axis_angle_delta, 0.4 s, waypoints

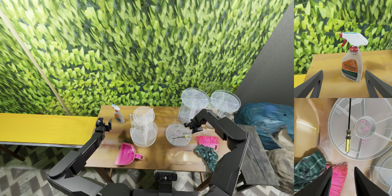R 523 -265 159, -4 19 -98, 98 21 0, 35. L 568 420 212, 98 -9 -18, -10 -100 0, 68. Camera -68 61 1170, 68 3 -73, 4 -100 -1

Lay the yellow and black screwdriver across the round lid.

right position: -0.4 -0.1 0.3; rotation: 0.94 0.13 0.31 0.6; gripper: 3.6
left position: 0.0 0.0 0.0; rotation: 0.00 -0.74 -0.68 0.1; gripper: 6.9
